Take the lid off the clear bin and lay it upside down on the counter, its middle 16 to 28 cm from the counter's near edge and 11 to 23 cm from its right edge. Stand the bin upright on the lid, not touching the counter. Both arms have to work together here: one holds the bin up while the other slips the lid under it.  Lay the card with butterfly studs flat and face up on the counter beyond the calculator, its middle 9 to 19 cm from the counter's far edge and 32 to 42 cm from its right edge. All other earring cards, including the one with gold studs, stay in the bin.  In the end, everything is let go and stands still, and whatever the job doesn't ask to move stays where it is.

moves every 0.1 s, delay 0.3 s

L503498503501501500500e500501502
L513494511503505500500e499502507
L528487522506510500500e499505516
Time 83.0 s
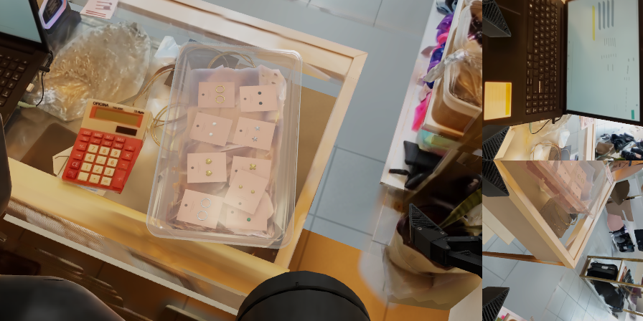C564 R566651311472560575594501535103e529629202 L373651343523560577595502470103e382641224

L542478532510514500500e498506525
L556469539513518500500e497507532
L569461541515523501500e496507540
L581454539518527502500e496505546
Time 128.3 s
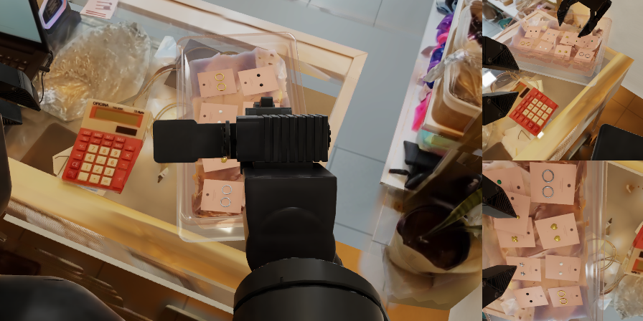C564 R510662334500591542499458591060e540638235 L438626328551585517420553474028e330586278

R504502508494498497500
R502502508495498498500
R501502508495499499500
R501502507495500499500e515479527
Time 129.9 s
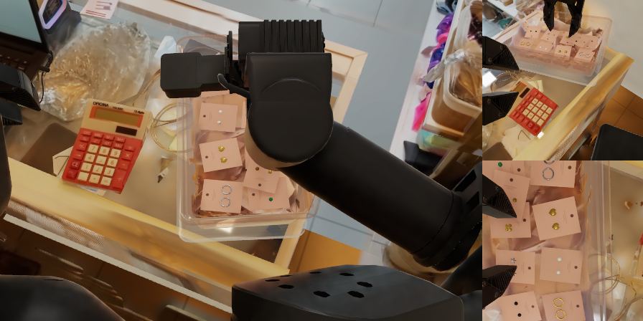C564 R510666341500599515499485599060e563616272 L438626328551585517420553474028e330586278

R499501503e505487511
R503498504
hold
hold
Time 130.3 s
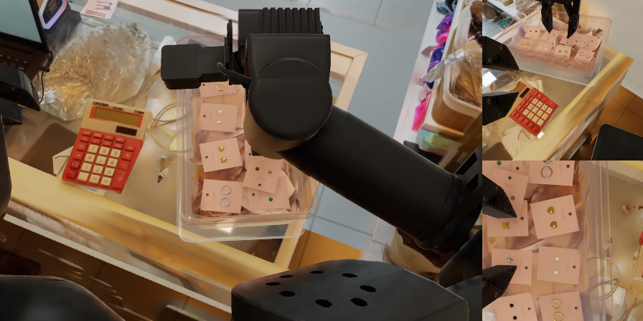C564 R509667342499599510499490599060e563614276 L438626328551585517420553474028e330586278

hold
R501501502
R502503503
R502503502
R502503502e506487505
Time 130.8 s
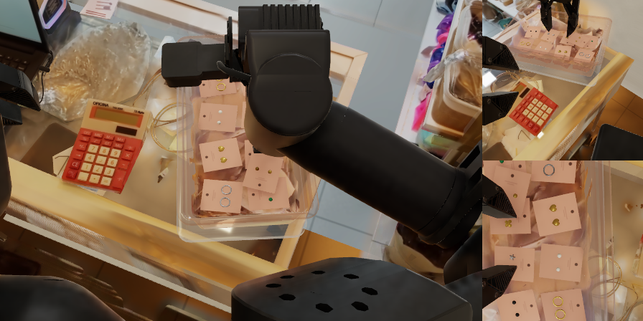C564 R510667343500599511499489599060e564612277 L438626328551585517420553474028e330586278

R502503501e508484507
R503501503
R501502502
R501503501
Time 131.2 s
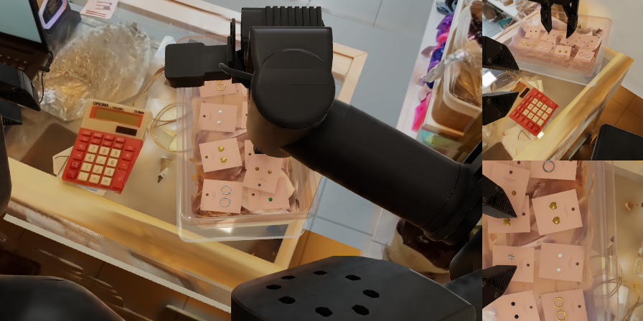C564 R511669343499599510500490599060e565611277 L438626328551585517420553474028e330586278

R501504501499499500500e504491504
R501503501e505488505
R503501503
R501502501
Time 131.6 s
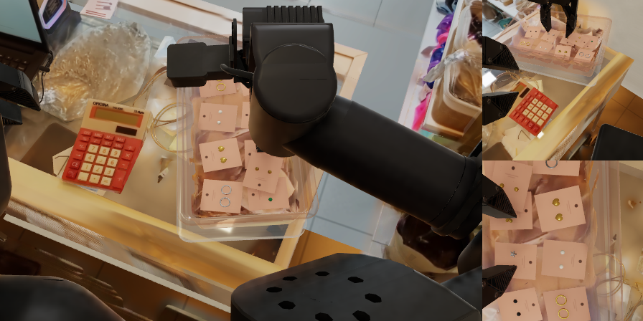C564 R511669344499599510499490599060e566608278 L438626328551585517420553474028e330586278

R500504500
R500504500
R499505499e502494502
R499505499e503493503
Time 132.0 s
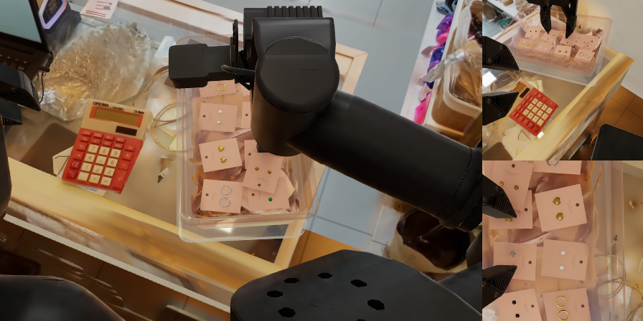C564 R512670345500599510499490599060e567606280 L438626328551585517420553474028e330586278

R500500500
R500500500
hold
hold
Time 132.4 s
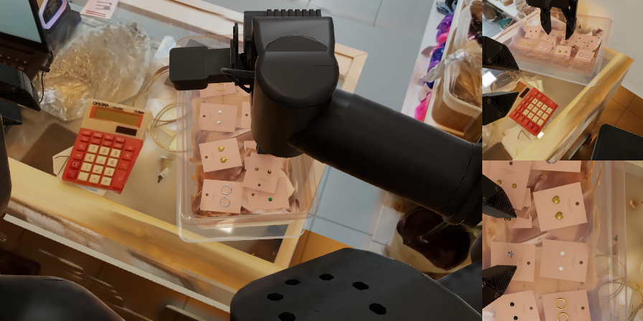C564 R511672345500599510499490599060e567604280 L438626328551585517420553474028e330586278

R500498499
R500494499
R499495496
R499498493
R500500490
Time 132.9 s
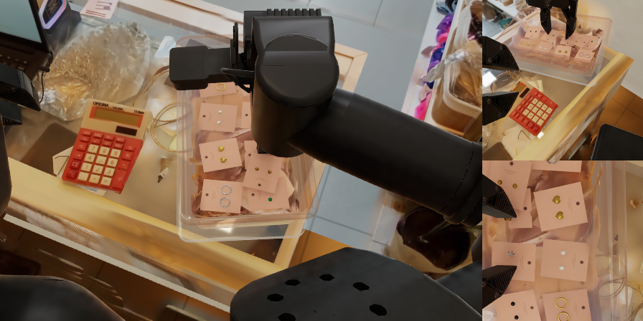C564 R512671345500599510499490599061e567604280 L438626328551585517420553474028e330586278

R500501490498500500500
R499501491e504492501
R499500494e504491502
R501498496499500500500
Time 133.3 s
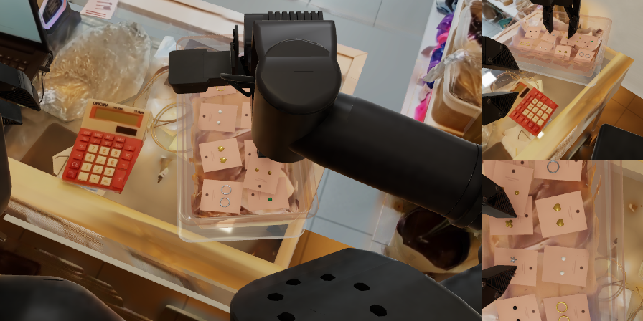C564 R512670342500600510499490600061e568603280 L438626328551585517420553474028e330586278

R500500495
R500500495498500500500
R499500495
R499500495498500500500
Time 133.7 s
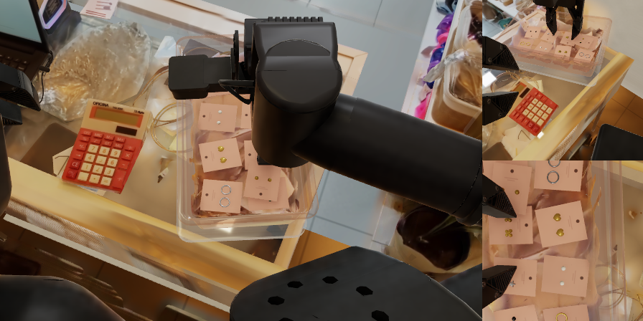C564 R512671339500600507499493600061e569601280 L438626328551585517420553474028e330586278

R499500497
R500500498e502493503
R500500496498499500500e502492504
R501499498
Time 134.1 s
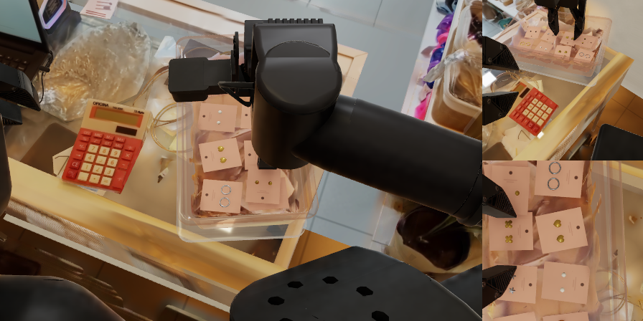C564 R512671337500600505499495600061e569601280 L438626328551585517420553474028e330586278

R499500497498500500500
R500501496497500500500
R500501497
R499500498498500500500
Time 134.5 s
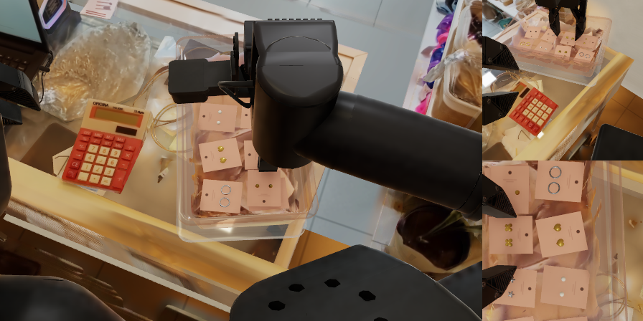C564 R512671336500600503499497600061e570599281 L438626328551585517420553474028e330586278

R499502498e500495503
R499503500e501495503
R501502501
R501502500
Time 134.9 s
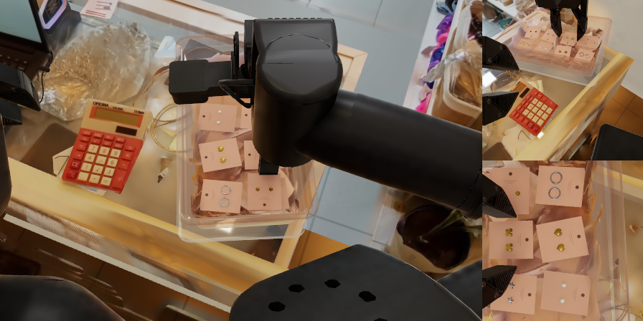C564 R512672334500600499499501600061e570599281 L438626328551585517420553474028e330586278

hold
hold
hold
hold
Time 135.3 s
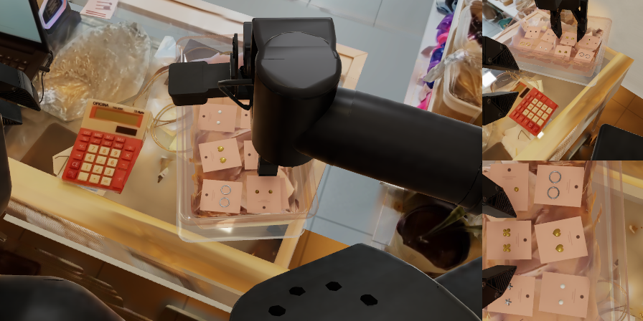C564 R512672334500600499498501600061e570598282 L438626328551585517420553474028e330586278

R500501500500500500483
R500500500500500500483
R500500500500500500487
R500500500500500500494
R500500500500500500495
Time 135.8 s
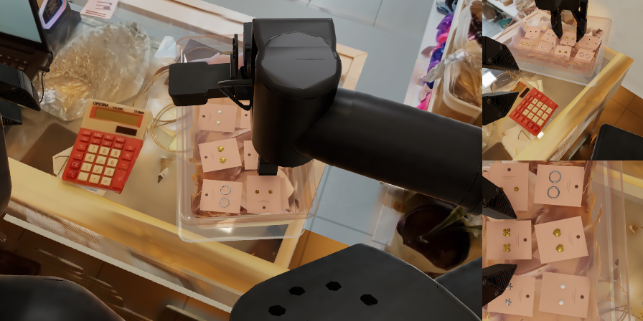C564 R512672334500600499499501600053e570598282 L438626328551585517420553474028e330586278

hold
hold
R500495500500500500506
R499489500
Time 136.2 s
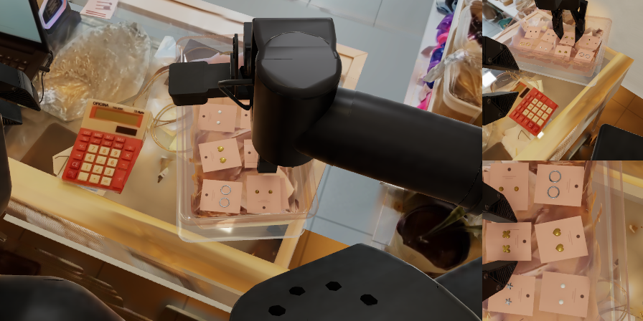C564 R512672334500600499499501600048e570598282 L438626328551585517420553474028e330586278

R486481507502499501500
R473476516504497501500
R463473520505495502500
R462472522506495502500
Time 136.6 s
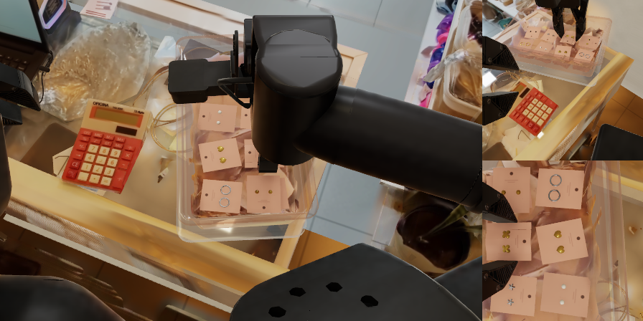C564 R511670334500600499499501600048e569597283 L438626328551585517420553474028e330586278

R462471522506496501500
R462471522505496501500e477482532
R462471522505496502500e476479530
R464469524507496501500
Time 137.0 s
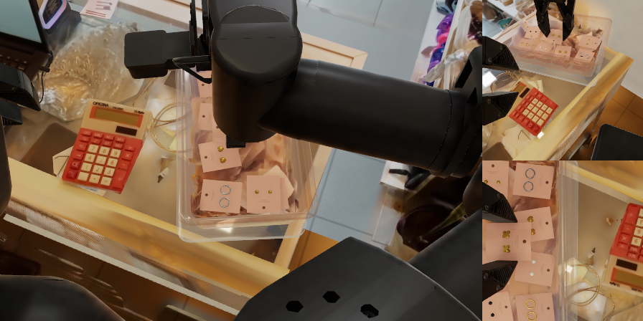C564 R497660341498600505494495600048e562595293 L438626328551585517420553474028e330586278

R462471523506495501500
R462471521505495501500
R462471521505496502500
R462471521506496502500
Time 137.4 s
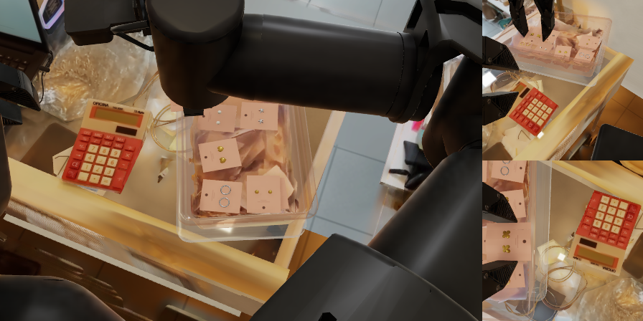C564 R482650349495599511489488599048e552589304 L438626328551585517420553474028e330586278

R477482513504498501500e483484512
R491492505e495488505
R500496502
R499497501
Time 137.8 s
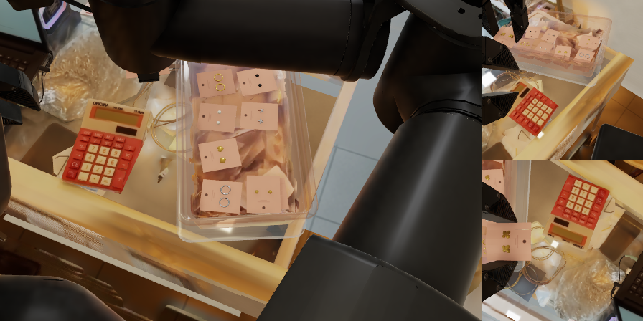C564 R468640356492598517484482597048e542585311 L438626328551585517420553474028e330586278

R499498501
hold
hold
hold
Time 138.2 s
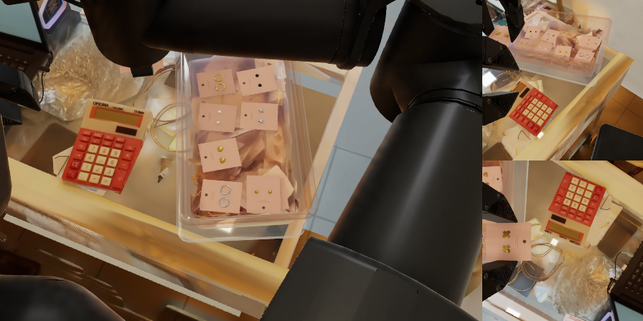C564 R467639357493598518484481597048e541583312 L438626328551585517420553474028e330586278

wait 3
R499500503e499501500
R495502511501500501500e495505501
R491506522502500501500e490510502
R488511531502500502500e485514503
R487515537503501502500e481518503
R488520541503502501500e478522503
R489527540e474524501
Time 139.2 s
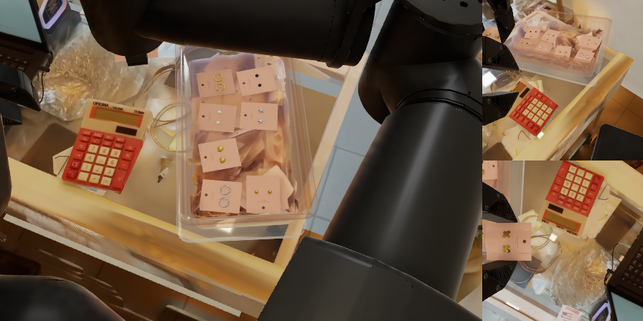C564 R464640363491598520483478596048e537585313 L438626328551585517420553474028e330586278

R492534537500501501500e474525499
R494540533e474526497
R497546526498502500500e472525496
R499550517496501499500e472524494
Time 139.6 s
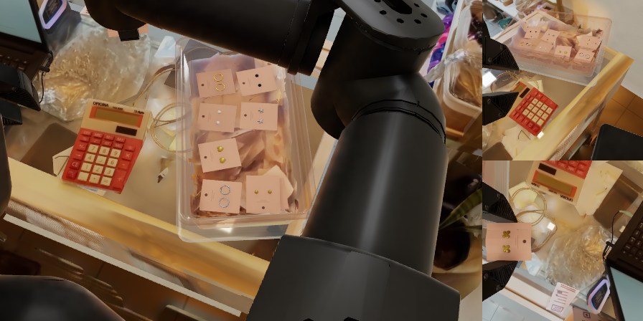C564 R459647380490596525483474595048e528593314 L438626328551585517420553474028e330586278

R501551509495501498500e474522493
R502549503495501499500e478519493
R502543498495500499500e482516493
R503535495496500499500e487512494
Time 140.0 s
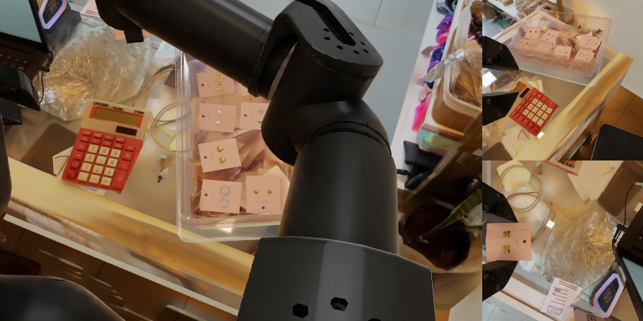C564 R457664391491597523484475596048e518602312 L438626328551585517420553474028e330586278

R501522495e492507496
R501510497e497503498
R501503499
hold
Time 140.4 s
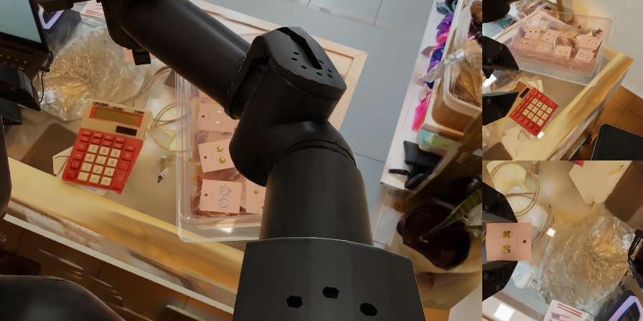C564 R458679391492598518483481597048e511607310 L438626328551585517420553474028e330586278

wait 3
R501503500
R501505500
R501504500499500499514
R500502499499500500513
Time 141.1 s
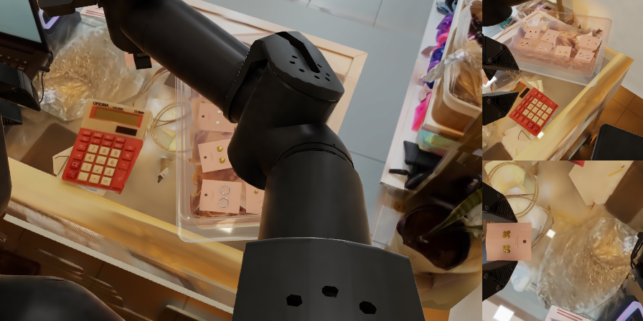C564 R458681390492598518483481597048e511608310 L438626328551585517420553474028e330586278

R500500499500500500510
hold
hold
hold
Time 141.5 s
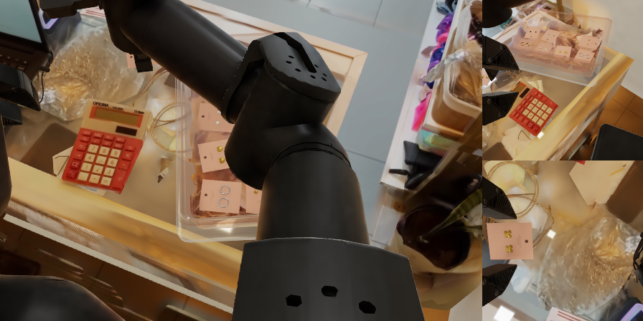C564 R458682391492598518483481597058e510608310 L438626328551585517420553474028e330586278

hold
R500491500
R500482499
R499468494
R500459487e523487505
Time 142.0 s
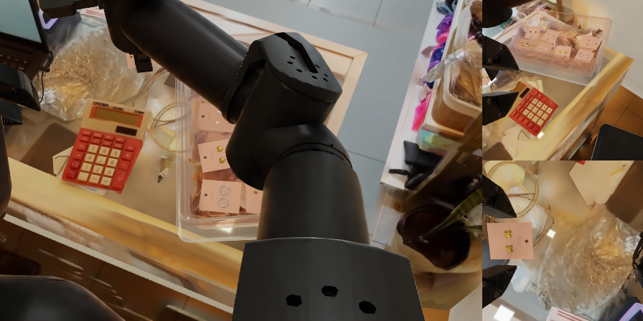C564 R458682390492598517483482597060e511608310 L438626328551585517420553474028e330586278

R499455483e525484506
R501453483
R500453482
R500453482
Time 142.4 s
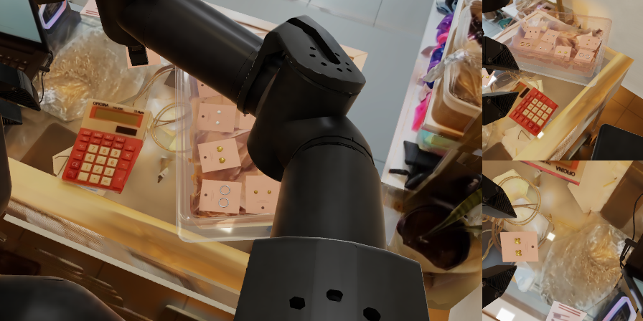C564 R458669386492598516484483597060e516605311 L438626328551585517420553474028e330586278

R499471490e511481506
R499489499e505488504
R501497502
hold
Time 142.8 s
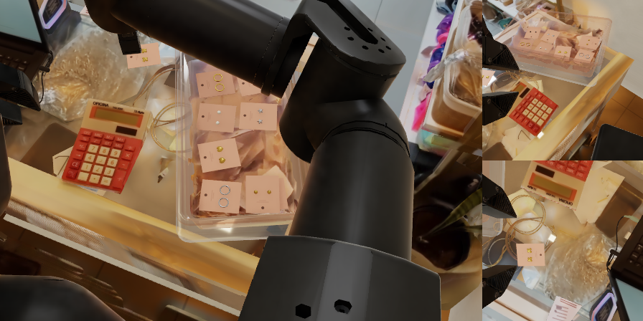C564 R458653378492598517484482597060e523599313 L438626328551585517420553474028e330586278

hold
hold
hold
hold
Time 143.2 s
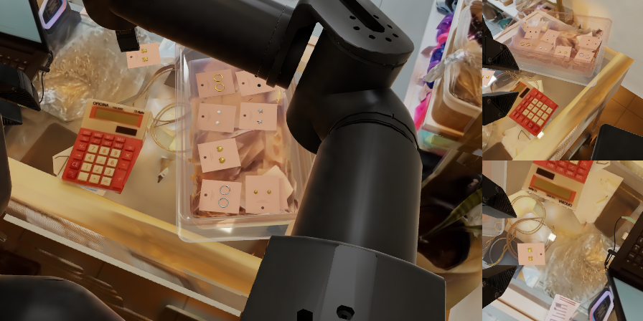C564 R459651378492598517483482597060e524597313 L438626328551585517420553474028e330586278

hold
hold
hold
hold
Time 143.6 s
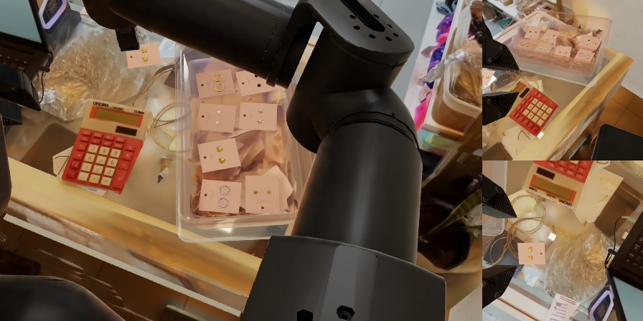C564 R459651378492598517483482597060e524597313 L438626328551585517420553474028e330586278

hold
hold
hold
hold
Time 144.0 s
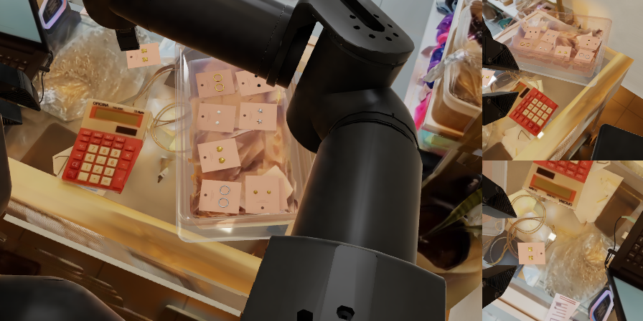C564 R459651378492598517483482597060e524597313 L438626328551585517420553474028e330586278

done
